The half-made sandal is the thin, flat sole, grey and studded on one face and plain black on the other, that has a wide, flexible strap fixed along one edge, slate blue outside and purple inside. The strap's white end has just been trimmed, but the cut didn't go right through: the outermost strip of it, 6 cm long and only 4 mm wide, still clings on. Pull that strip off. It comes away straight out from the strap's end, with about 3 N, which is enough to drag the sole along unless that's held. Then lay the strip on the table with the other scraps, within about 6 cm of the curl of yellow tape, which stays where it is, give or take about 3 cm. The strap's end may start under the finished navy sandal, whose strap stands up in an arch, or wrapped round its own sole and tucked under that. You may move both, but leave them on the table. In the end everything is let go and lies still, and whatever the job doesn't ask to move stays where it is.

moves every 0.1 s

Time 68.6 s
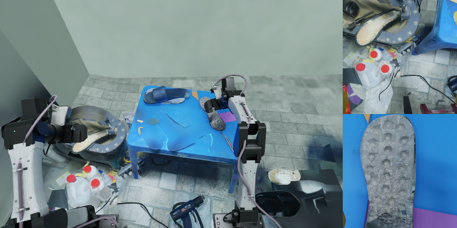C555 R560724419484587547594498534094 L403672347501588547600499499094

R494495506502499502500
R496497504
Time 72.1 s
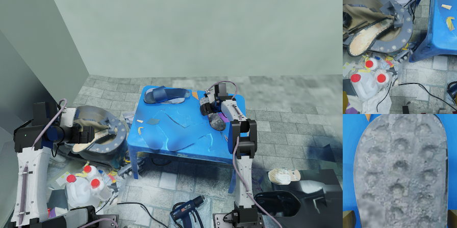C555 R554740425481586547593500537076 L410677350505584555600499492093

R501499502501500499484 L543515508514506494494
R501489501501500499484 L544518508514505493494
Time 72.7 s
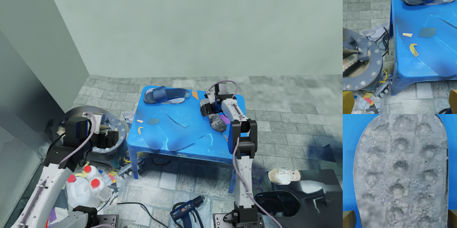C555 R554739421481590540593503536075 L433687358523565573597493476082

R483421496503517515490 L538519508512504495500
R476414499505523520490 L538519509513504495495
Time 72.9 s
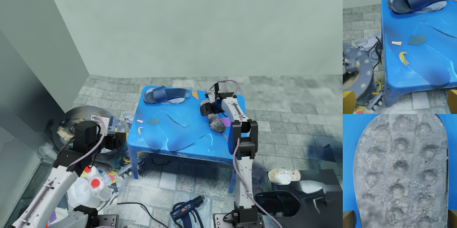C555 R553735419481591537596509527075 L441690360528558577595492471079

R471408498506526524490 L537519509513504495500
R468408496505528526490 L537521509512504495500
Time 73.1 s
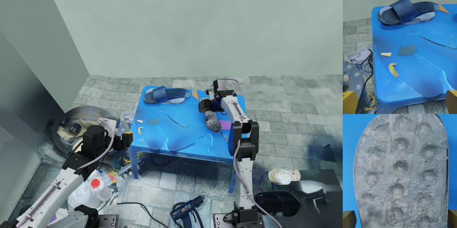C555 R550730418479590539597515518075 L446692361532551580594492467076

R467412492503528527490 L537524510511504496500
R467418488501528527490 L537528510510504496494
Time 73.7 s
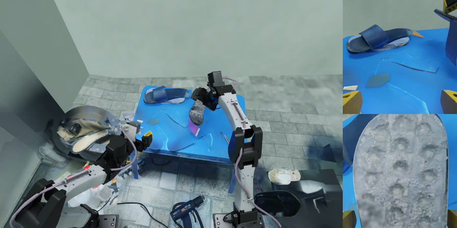C555 R536705412468582547583548472075 L469702369547523585588492454068

R474435480498526526490 L538529509511506499500
R478441483499522522490 L535528508510506500495
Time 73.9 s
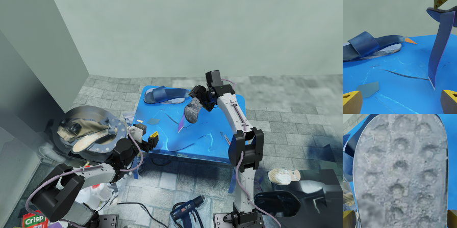C555 R533700410466580549573555461075 L476707371550515585586493450067

R482445486500519520490 L534526508509505500495
R487452489501514515490 L529519507508504500500
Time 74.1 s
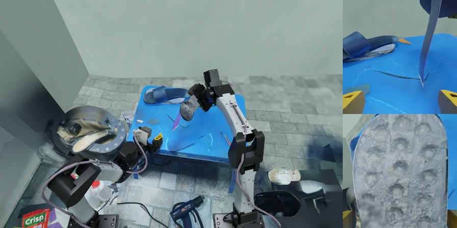C555 R530696408464579550565560453075 L481713372553512584585495447063

R491458491503510512490 L526510508508504500500
R494462492504506508490 L520498509509503499500
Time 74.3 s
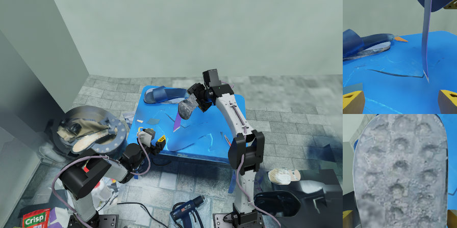C555 R529696408464578551560561448075 L484716372555510583584497445063

R496463493506503506490 L517493508508502499500
R497463494507501504490 L513493505505502499500
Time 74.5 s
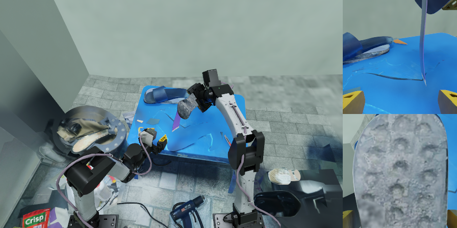C555 R529695408464578551558561446075 L485717373555508583583498445063

R498464494507500504490 L510491503504501499500
R498464495507500503490 L508489503504501498500
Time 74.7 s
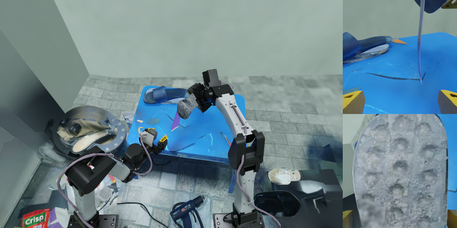C555 R529695408464578551557561446075 L486717373555508583583498445063

R498464495507499503490 L508489503504501498500
R498467495507499503490 L508490503504501498500
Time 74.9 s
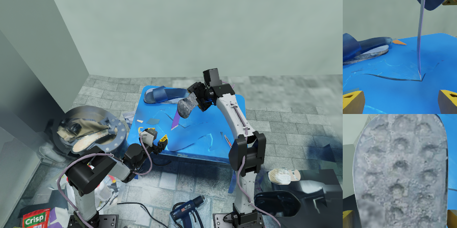C555 R529691407463577553557564448075 L486716373556507583583498444063

R498474497506499502490 L508491503503501499500
R498486498503499501490 L506493502
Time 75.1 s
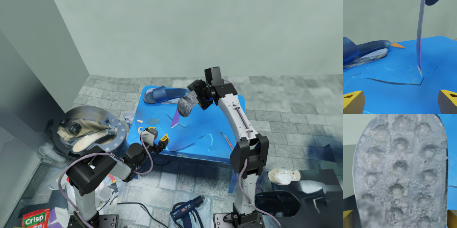C555 R529687406462574555556566450075 L487715374556505583583499444063

R498497501 L503495501
R499501502 L501498501
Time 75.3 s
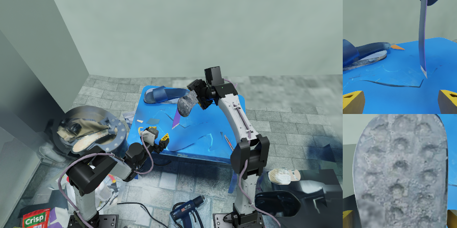C555 R529686406462574555556566450075 L488714374556505583583499444063

R499502502
R499501503
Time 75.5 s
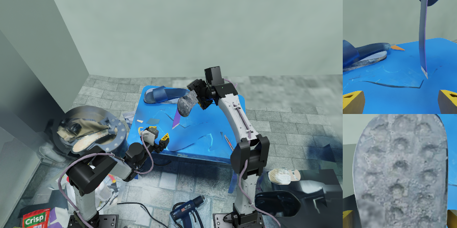C555 R529686406462574556556567451075 L488714374556505583583499444063

R500502502
R500504502
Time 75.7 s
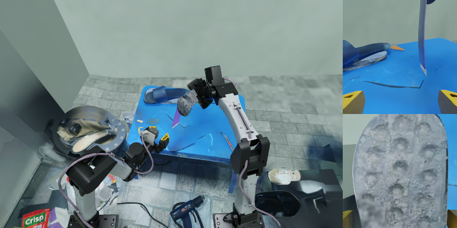C555 R529685406461573556556567451075 L488714374556505583583499444063

R500506501
R500507501
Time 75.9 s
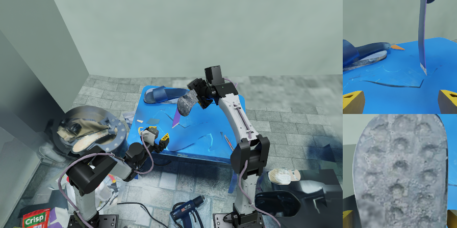C555 R529685406461573556556567451075 L488714374556505583583499444063

R500506501
R500506501
R500506501 L507503503500500497488
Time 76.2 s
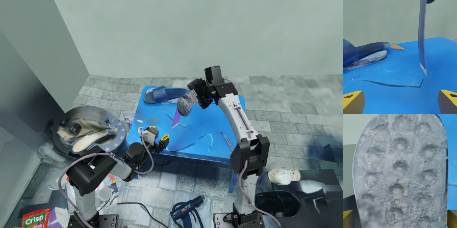C555 R529685406461573556556567451075 L488714374556505583583499444063

R500505501 L515506507499500495488
R500502501 L525514512498500492477
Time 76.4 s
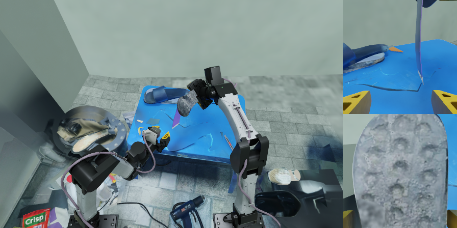C555 R528686406462574555556566450075 L491715376557503582582498443047

L530519514496499490482
L526518514496498492482
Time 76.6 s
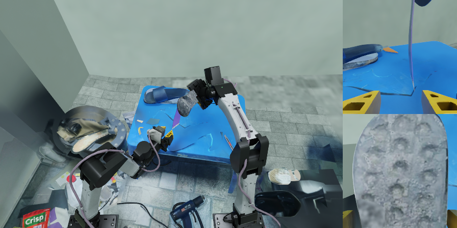C555 R528686406462574555556566450075 L497718378558502582582494443032

L520514512497498495490
L511508510499498496491
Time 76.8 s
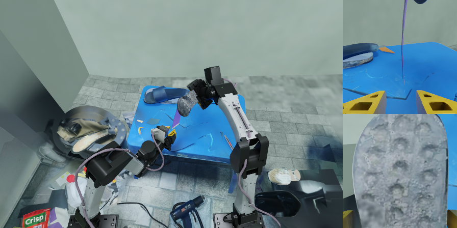C555 R528686406462574555556566450075 L500719379557501582582492443025

L507507507499498498500
L503508503
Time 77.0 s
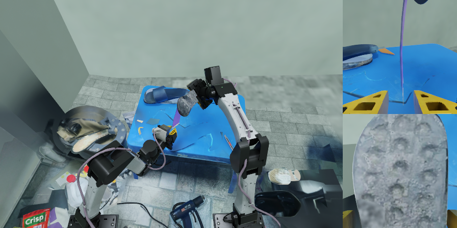C555 R528686406462574555556566450075 L502719381557500582582492443020

L501506501
L499507500
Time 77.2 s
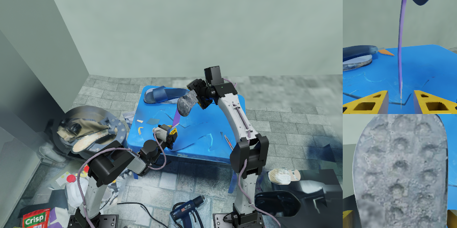C555 R528686406462574555556566450075 L502719381557500582582491443020

L499508500
L499507500
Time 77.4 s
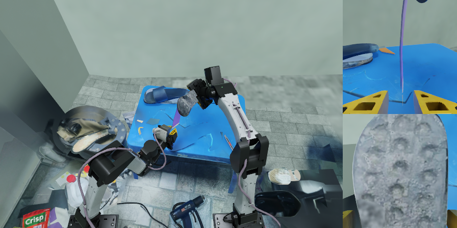C555 R528686406462574555556566450075 L502720381556501583582491444020

L500504500
hold
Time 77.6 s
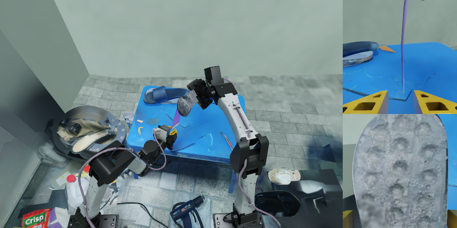C555 R528686406462574555556566450075 L502721381556501583583490444020

hold
hold
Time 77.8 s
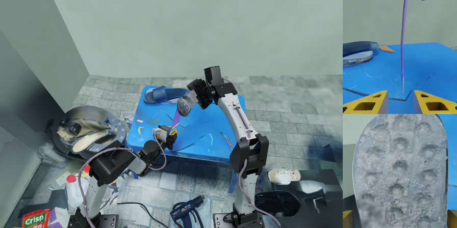C555 R528686406462574555556566450075 L502721381556502583583490444020

L500500500
L500501499
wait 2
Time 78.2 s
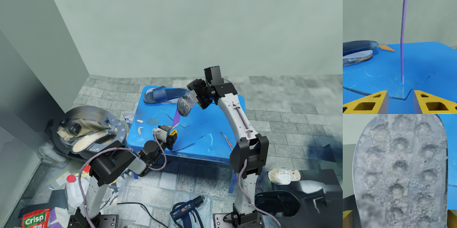C555 R528686406462574555556566450075 L502721381556502583583490444020

L499500500500500499495
L499499500500500499495
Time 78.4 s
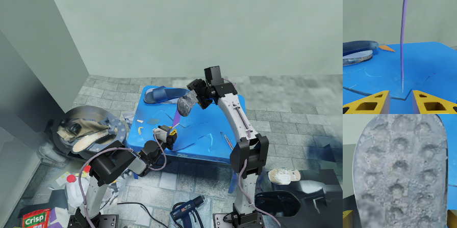C555 R528686406462574555556566450075 L502721381556502583583490444018

L499500500500500500495
L499500500500500500495
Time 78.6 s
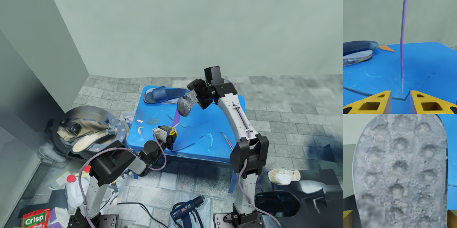C555 R528686406462574555556566450075 L502721381556502583582490444013

L499500500500500500495
L499500500500500500495
